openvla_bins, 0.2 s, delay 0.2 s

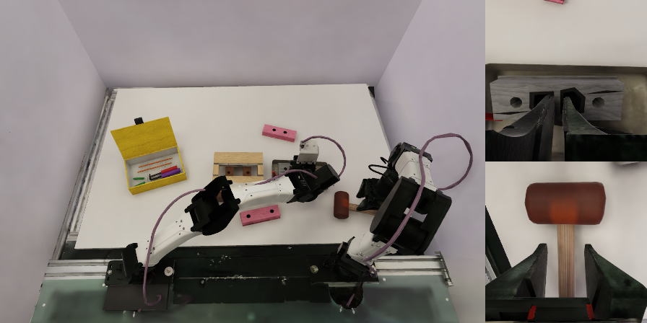R 386 130 945, -2 59 80, 20 -79 58, 45. L 193 26 1028, 2 -52 86, 100 3 -1, 12. Camera 944, 0 -52 -85

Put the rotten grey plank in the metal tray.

128 128 128 128 128 128 126 128 128 128 128 127 128 75
